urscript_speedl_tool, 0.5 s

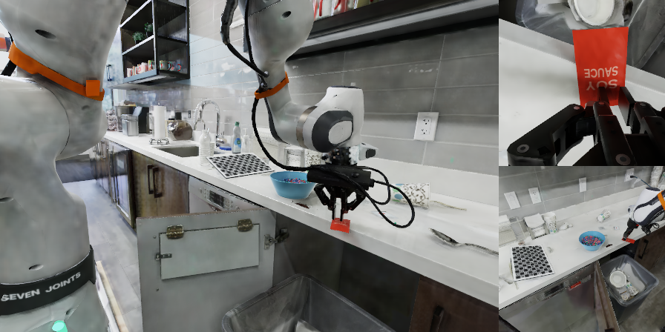R 256 271 641, 13 97 19, -86 1 50, 18. Camera 290, 1 21 98, 100 -3 0

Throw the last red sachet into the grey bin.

speedl(in_tool([-0.018, -0.001, -0.077, 0.00, 0.00, 0.01]), a=5)
rq_move(203)
